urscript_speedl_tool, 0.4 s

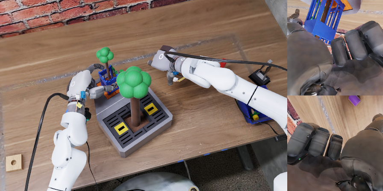R 81 1032 631, 23 93 29, 61 9 -79, 92, tips -72 -114 230, -71 -223 230, -26 -148 133, -5 -150 127, 11 -158 120. L -131 967 561, 54 74 39, -59 0 81, 73, tips -84 127 218, -83 213 217, -34 149 119, -15 153 120, 4 157 115. Camera 1112, 0 89 46, 100 0 0

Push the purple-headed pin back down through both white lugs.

speedl(in_tool([0.048, 0.027, 0.125, 0.03, 0.68, -0.39]), a=5) # right
rq_move(1) # right
set_thumb([0.000, 0.000, 0.000]) # right
set_index([0.000, 0.000, 0.000]) # right
set_middle([0.000, 0.000, 0.000]) # right
set_ring([0.000, 0.000, 0.000]) # right
set_little([0.000, 0.000, 0.000]) # right
speedl(in_tool([0.000, 0.000, 0.000, 0.00, 0.00, 0.00]), a=5) # left
rq_move(51) # left
set_thumb([0.000, 0.000, 0.000]) # left
set_index([0.000, 0.000, 0.000]) # left
set_middle([0.000, 0.000, 0.000]) # left
set_ring([0.000, 0.000, 0.000]) # left
set_little([0.000, 0.000, 0.000]) # left
